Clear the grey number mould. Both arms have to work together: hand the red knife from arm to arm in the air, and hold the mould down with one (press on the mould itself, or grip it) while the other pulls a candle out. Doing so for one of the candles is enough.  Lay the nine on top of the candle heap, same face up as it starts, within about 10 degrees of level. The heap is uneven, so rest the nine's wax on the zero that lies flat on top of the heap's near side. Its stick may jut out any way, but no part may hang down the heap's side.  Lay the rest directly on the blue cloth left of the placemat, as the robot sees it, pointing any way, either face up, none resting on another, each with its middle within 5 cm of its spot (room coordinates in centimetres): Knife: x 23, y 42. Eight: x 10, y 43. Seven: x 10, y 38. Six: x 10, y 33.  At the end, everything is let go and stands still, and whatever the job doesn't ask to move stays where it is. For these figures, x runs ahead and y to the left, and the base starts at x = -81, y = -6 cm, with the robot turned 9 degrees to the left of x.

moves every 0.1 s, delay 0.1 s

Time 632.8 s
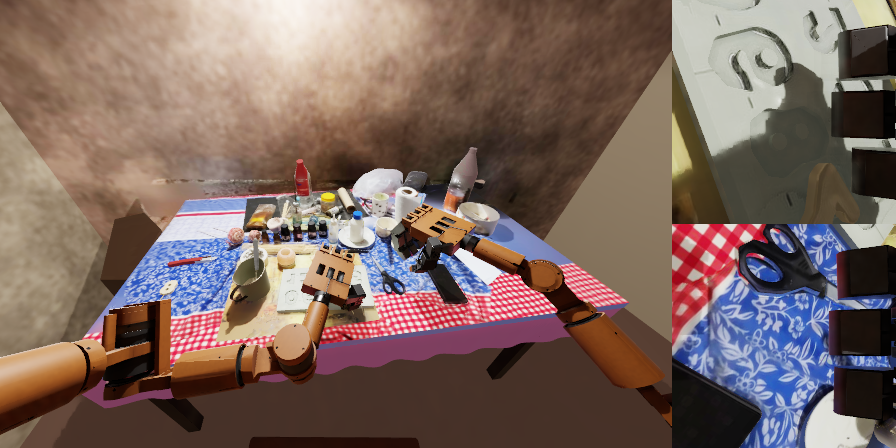C535 R561623378503599487480488403043e647616276 L504649368486599498445494583046e411612296 E500536

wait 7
L500499500
L500497501
L500494501
L500491500
L500488500
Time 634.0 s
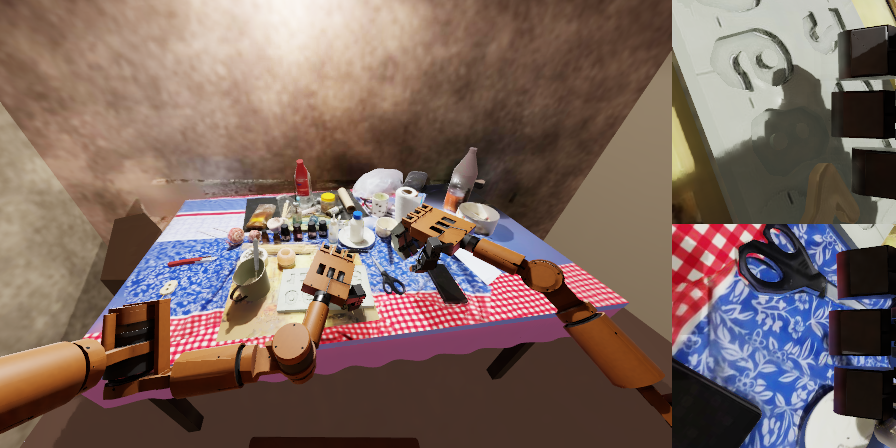C535 R561623378503599487480488403043e647616276 L504648368486599498445494583046e411611296 E500536

L500486500
L500485500
L500486500e499499501
L500492501e499501499
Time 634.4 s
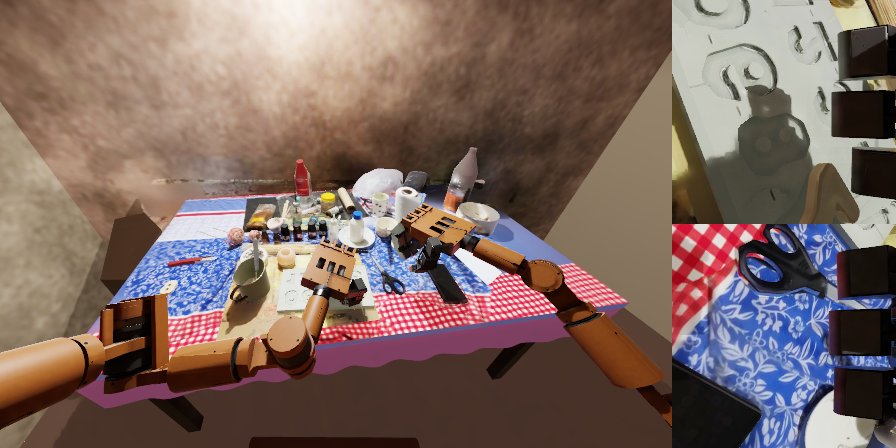C535 R561623378503599487480488403043e647616276 L504642368486599498445494583046e411610297 E500536

hold
hold
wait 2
L497498501e498499501
L491494505498498500500e495496504
